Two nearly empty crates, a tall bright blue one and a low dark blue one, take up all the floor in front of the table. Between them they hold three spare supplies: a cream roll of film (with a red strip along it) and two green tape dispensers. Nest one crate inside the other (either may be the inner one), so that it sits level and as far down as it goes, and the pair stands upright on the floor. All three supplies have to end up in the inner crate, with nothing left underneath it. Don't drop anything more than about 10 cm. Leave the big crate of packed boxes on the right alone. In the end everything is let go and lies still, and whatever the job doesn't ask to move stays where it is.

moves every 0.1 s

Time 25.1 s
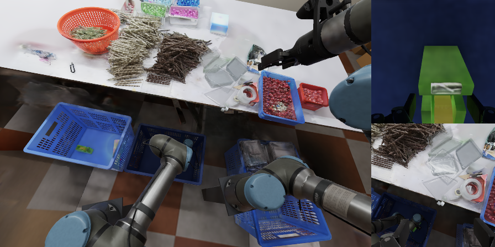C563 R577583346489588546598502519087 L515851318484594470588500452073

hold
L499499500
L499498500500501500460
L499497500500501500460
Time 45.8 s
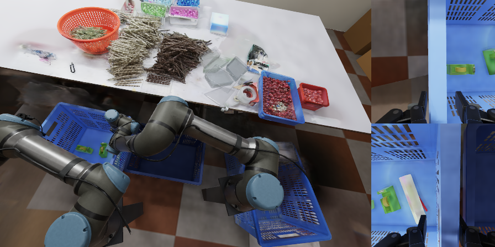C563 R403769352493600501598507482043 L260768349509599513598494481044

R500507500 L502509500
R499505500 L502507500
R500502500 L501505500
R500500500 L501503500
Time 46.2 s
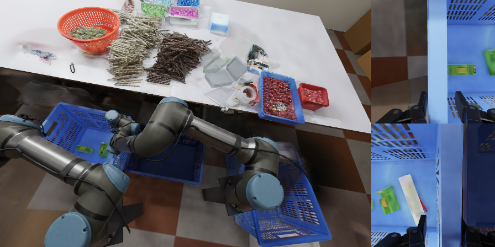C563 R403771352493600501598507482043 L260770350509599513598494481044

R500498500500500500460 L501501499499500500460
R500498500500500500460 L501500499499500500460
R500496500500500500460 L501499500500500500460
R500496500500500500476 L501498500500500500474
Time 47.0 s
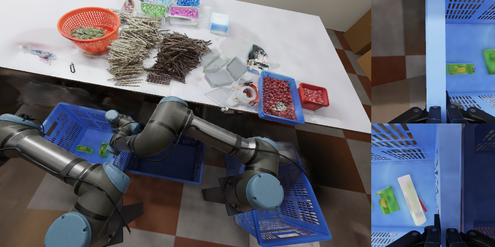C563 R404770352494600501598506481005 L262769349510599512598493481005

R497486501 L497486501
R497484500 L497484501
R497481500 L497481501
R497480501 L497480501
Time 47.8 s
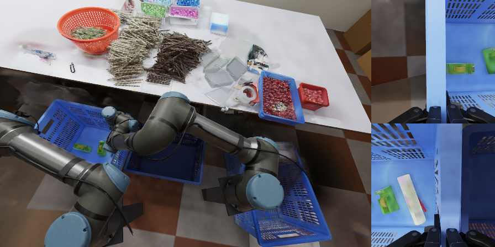C563 R404760352494600501598506481005 L261760349510599512598492481005

R497496501 L497496501
R497496501 L497497501
R497496501 L497497501
R497496501 L497497501
R498497500 L498498500
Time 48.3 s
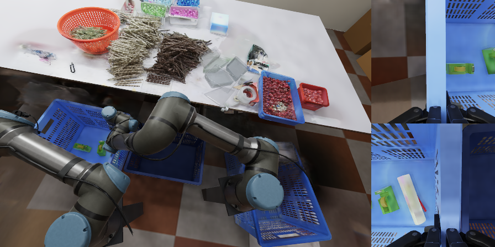C563 R404760352494600501598506481005 L261759350510599512598492481005

R498498500 L498498500
R499498500 L499498500
R500500500
hold
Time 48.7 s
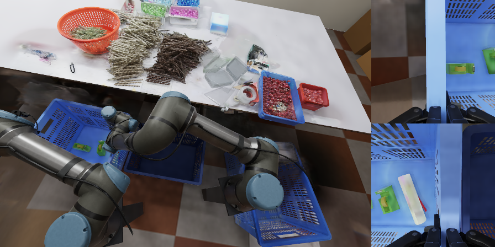C563 R403759352494600502598507481005 L261759350509599513598493481005

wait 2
R500498500 L500498499
R500495500 L500495500
R500489500 L500489500
R501485500 L501486500
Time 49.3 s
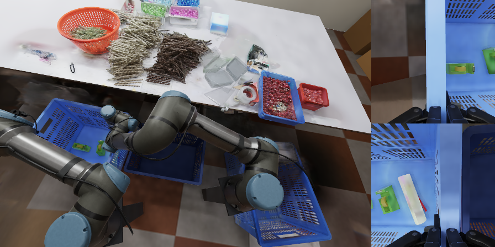C563 R403757352494600502598507481005 L261756349509599512598493481005

R501483500 L501483500
R501483500 L501483500
R500483500 L500483500
R500483500 L500484500
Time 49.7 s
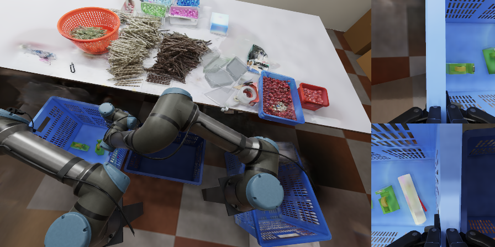C563 R403751352494600502598507481005 L261750349509599513598493481005

R500483500 L500484500
R501483500 L501484500
R501483500 L501484500
R501483500 L500484500
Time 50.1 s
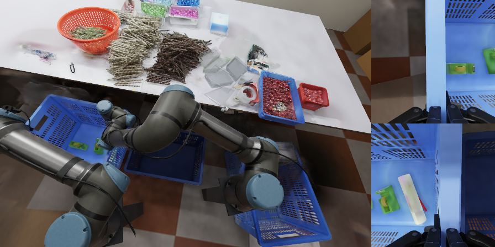C563 R403745352494600502598507481005 L261745349509599512598493481005

R500483500 L500484501
R500483500 L500483500
R501484500 L500483500
R501484500 L501483500
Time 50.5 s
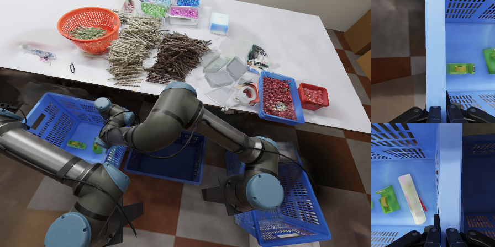C563 R403739352493600502598507481005 L261739349509599512598493481005

R501484500 L501484500
R501483500 L500484500
R501483500 L500484500
R501483500 L500484501
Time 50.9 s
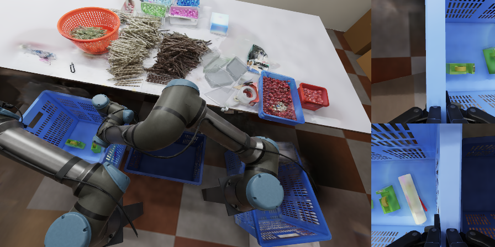C563 R403733352493600502598507481005 L261733349510599512598493481005

R501484500 L500483501
R501484500 L500483500
R501484500 L500483500
R501484500 L500483500
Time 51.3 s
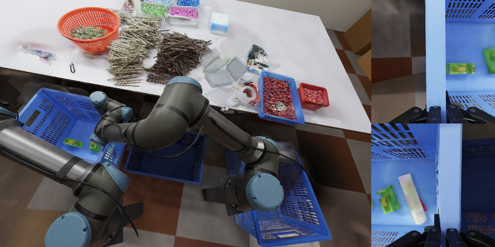C563 R403727352493600502598507481005 L261727349510599512598493481005

R501483500 L500483500
R501483500 L500483500
R501483500 L500483500
R501484500 L500484500
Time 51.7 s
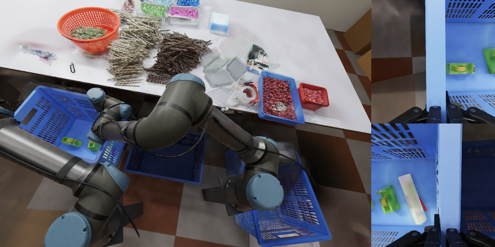C563 R403722352493600502598507481005 L261722349510599512598493481005

R501484500 L500484500
R501484500 L500484500
R501484500 L500483500
R501483500 L500483501
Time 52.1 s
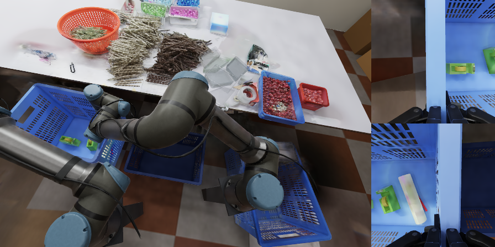C563 R403715352493600502598507481005 L261715349510599512598493481005

R502483500 L501483500
R502484500 L501484500
R502484500 L501483500
R502484500 L501483501
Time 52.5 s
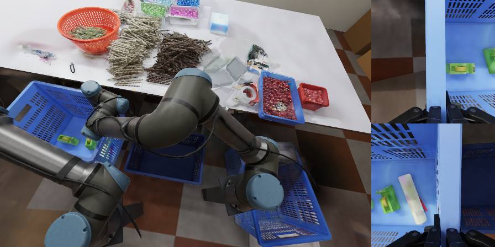C563 R403709352493600502598507482005 L261710349510599512598493481005

R504484499 L503483500
R506484499 L505484500
R507485499 L506484500
R507485500 L506484500
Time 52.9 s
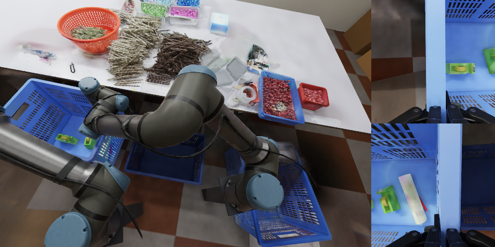C563 R405703352493600502598507482005 L262704349510599512598493481005

R510488499 L509487500
R514490499 L513490499
R516492498 L515492499
R514493499 L513492499
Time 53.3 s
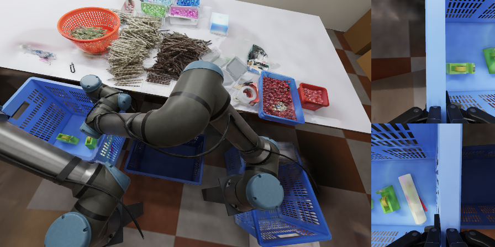C563 R408700351494600502598507482005 L266701348510599512598493481005

R515496499 L513495499
R516499499 L515498499
R518500498 L516499498
R517500498 L516499498
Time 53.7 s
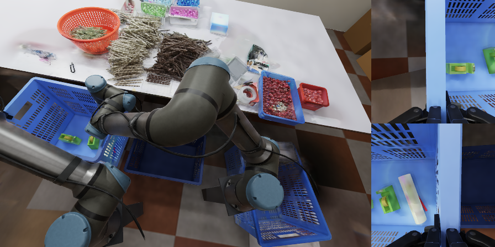C563 R414699350493600502598507482005 L272699347510599512598493481005

R517500498 L516499498
R518501499 L516500499
R518501499 L517500499
R518500499 L516500499
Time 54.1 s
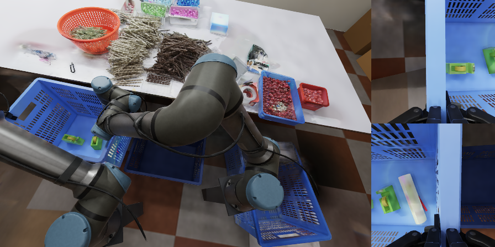C563 R420699349493600502598507482005 L278700346510599512598493481005

R517500498 L516499498
R517500498 L516499498
R518501498 L516499498
R518500499 L517500499
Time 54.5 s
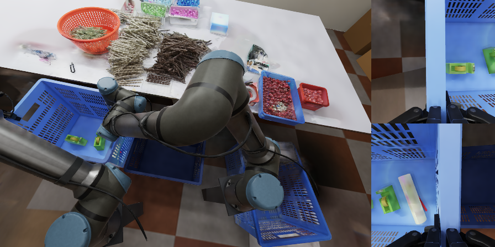C563 R426699349493600502598507482005 L284699345510599512598493481005

R518500499 L517500499
R517500499 L516500498
R517501498 L516499498
R517501498 L516500498
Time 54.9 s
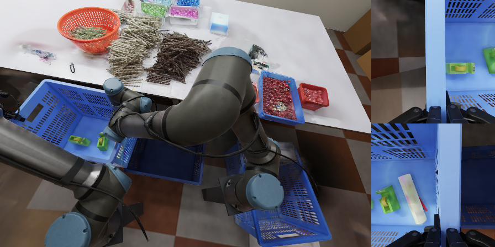C563 R432699348493600502598507482005 L290699344510599512598493481005

R518500498 L516499499
R518500499 L517500499
R518500499 L517500499
R517501499 L516500498
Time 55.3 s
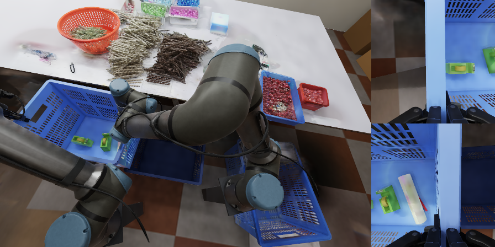C563 R437699347493600502598507482005 L295699344510599512598493481005

R517501498 L516500498
R517501498 L516500498
R518501498 L517500499
R518500499 L517500499
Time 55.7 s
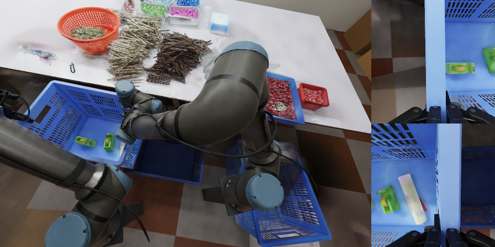C563 R443699346493600502598507482005 L301699343510599512598493481005

R518500499 L517500499
R518500499 L517500498
R518501498 L516500498
R517501498 L516500498
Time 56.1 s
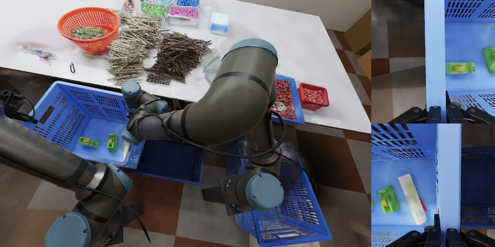C563 R449699346493600502598507482005 L306699342510599512598493481005

R517501498 L516500498500499500494
R518501499 L516500498
R518501499 L517500498
R518501499 L517500499
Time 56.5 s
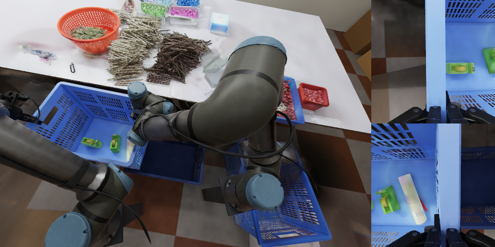C563 R455699345493600502598507482005 L313699341510599512598493482005

R518501498 L516500498
R518500498 L517500499
R518501498 L517500498
R518501499 L516500499
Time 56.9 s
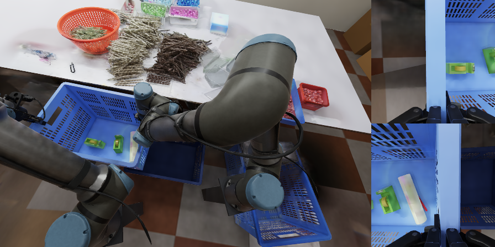C563 R461699344493600502598507482005 L319699340509599512598493482005

R517501498500499500495 L516500498
R518501498 L516500498
R518501498 L517500498
R518501499 L517500498
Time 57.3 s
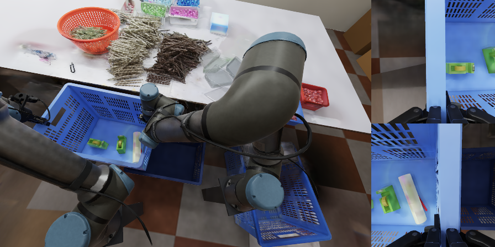C563 R466699344493600502598507483005 L324699339510599512598493482005

R518501499 L516500498
R518501498 L516500498
R518501498 L517501498
R518501498 L517500498
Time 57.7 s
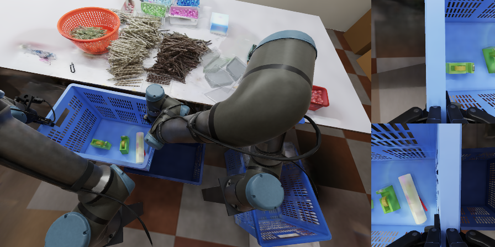C563 R472699343493600502598507483005 L330699338510599512598493482005

R518501498 L516500498
R518501498 L516500498
R518501498 L517501498
R518501498 L517500498
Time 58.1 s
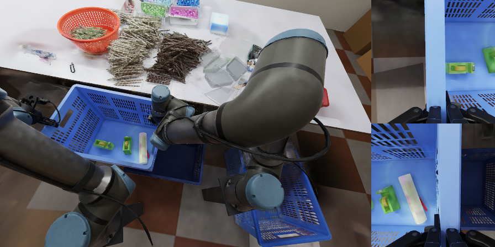C563 R479699342493600502598507483005 L337699337509599512598493482005

R518501498 L516500498
R518501498 L516500498
R518501498 L517501498
R518501498 L517501498500499500494
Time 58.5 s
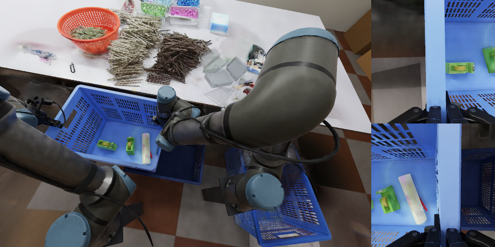C563 R484699342493600502598507483005 L342699336510599512598493482005

R518501498 L516500498
R518501498 L516500498
R518501498 L517500498
R518501498 L517501498
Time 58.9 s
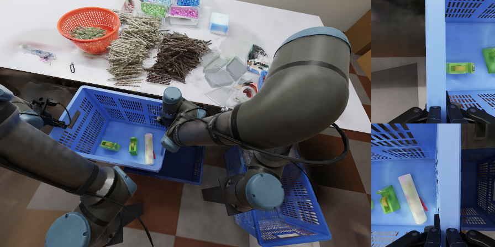C563 R490699341493600502598507483005 L347699335509599512598493483005

R518501498 L517501498
R518501498 L517501498
R518501498 L517500498
R518501498 L516500498
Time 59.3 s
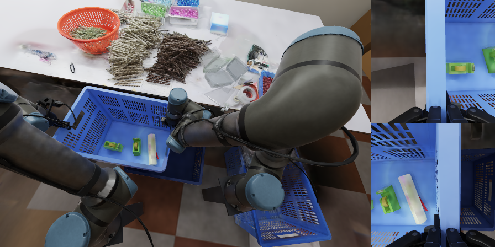C563 R496699340493600502598507483005 L354699334509599513598493483005

R518501497 L516500498
R518501497 L516501498
R518502497 L517501498
R518502498 L517501498
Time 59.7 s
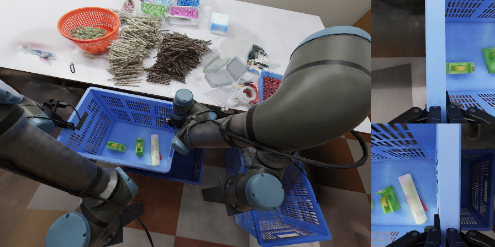C563 R502699339493600502598507483005 L360699333509599513598493483005

R518502498500499499495 L517500498
R518501498 L517500497
R518501497 L516500497
R517501497 L515501497
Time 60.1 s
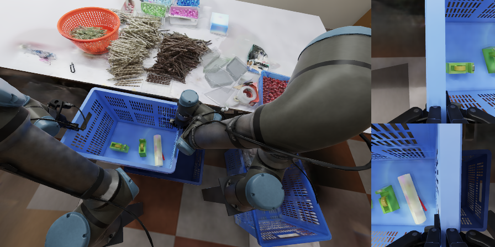C563 R508699338493600502598507484005 L366699332509599513598493483005

R512501498 L511501499
R511501499 L510501499
R511501499 L510500499
R513501498 L511501498
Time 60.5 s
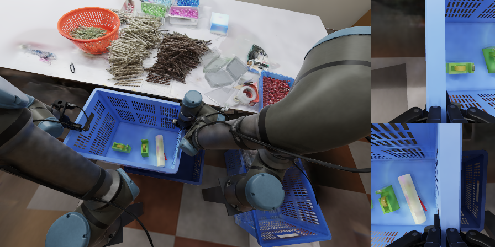C563 R511699338493600502598507484005 L369699332509599513598493483005

R511501498 L510501499
R510501498 L509501499
R510502498 L508500499
R509502498 L508500499
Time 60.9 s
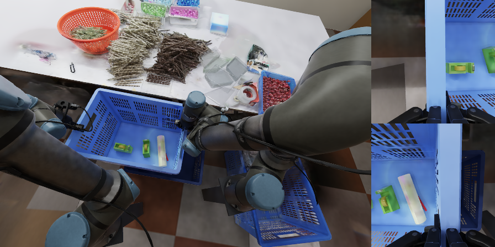C563 R515699337493600502598507484005 L372699331509599513598493483005

R507501499 L506501499
R507501499 L505501500
R507501499 L505501499
R507502499 L506501499
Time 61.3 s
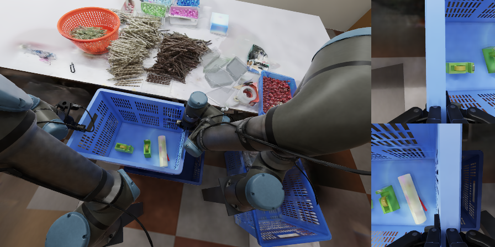C563 R516699337493600502598507484005 L374699331509599513598493483005

R506501499 L505500499
R506501499 L504501500
R506501499 L504501500
R505502499 L504501500
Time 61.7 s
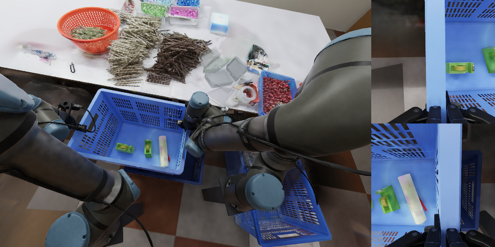C563 R518699337493600502598507484005 L376699331509599513598493483005

R505502499 L504501500
R505501499 L503500500
R505501499 L503501500
R505501499 L503501499
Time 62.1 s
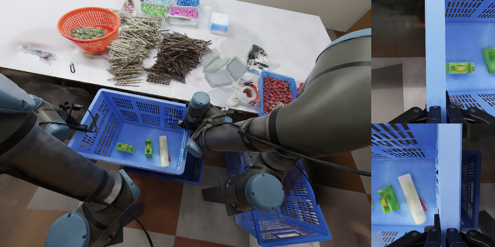C563 R519699337493600502598507484005 L376699331509599513598493483005

R505502499 L504501499
R505502499 L504501499
R505501499 L503500500
R505501499 L503501500
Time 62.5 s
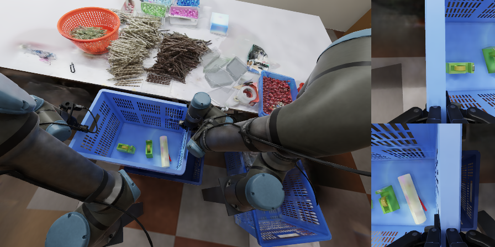C563 R520699337493600502598507484005 L378699330509599513598493483005

R505501499 L503500500
R504502499 L503501500
R503502499 L502501500
R502501500
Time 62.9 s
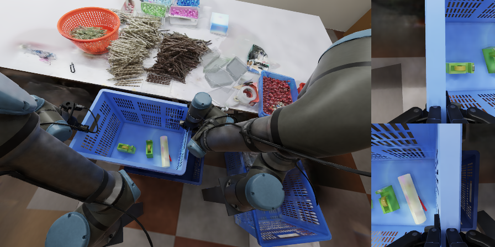C563 R521699336493600502598507484005 L378699330509599513598493483005

R502501500
R502501500
R502501499
R502501499
R502501499
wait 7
R504501499 L503501499
R507501499 L506501499
R512501498 L511501498
R515501498 L514500498
R517502497 L516500498
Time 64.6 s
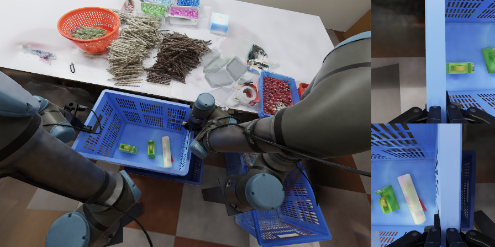C563 R525699336494600502598507484005 L383699330510599513598493483005

R517503497499500501495 L516500498
R516504497 L515500498500500501494
R516505497 L515500498
R516506497 L515500499
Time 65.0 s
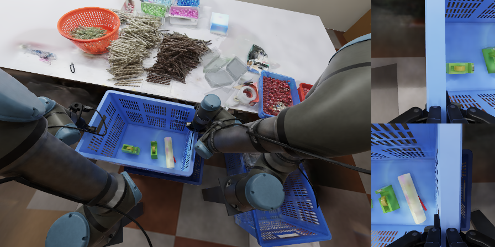C563 R530700335492600501598508484005 L388699329509599513598493483005

R517506498500501501495 L516500499500500501494
R517507498 L516500498500500502494
R516507498 L515500498
R516508497500500501495 L515500498
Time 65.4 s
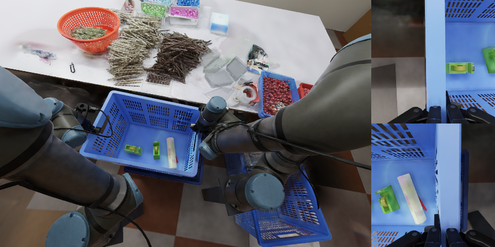C563 R536702335491600501598509483005 L394699328507599513598495483005

R516507497 L515500498500500501494
R516508497500500502495 L515500498500500502494
R515508497 L514500498
R516508497 L515500499
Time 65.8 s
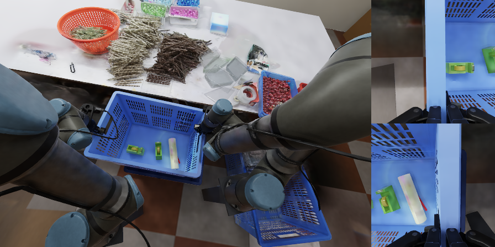C563 R541704334489599502598511483005 L399699328505599513598497483005

R516507498499500501495 L515500498500500502494
R517507498 L516500498
R516508498 L515500498
R516507497500500501495 L515500499499500501494
